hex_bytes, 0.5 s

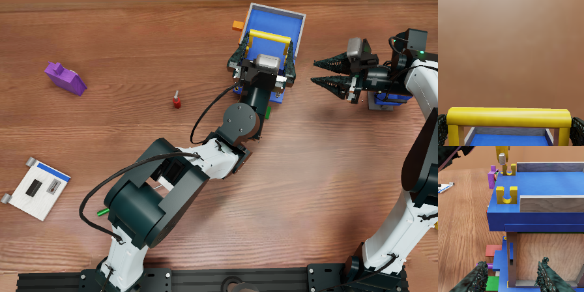R 221 717 417, -95 20 24, 25 0 97, 33. L 98 621 430, 24 -32 92, 97 -1 -26, 79. Camera 899, 0 95 33, 100 0 0

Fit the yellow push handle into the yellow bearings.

7FA8018007FF7F8804A177F68017F78038097FA3AD
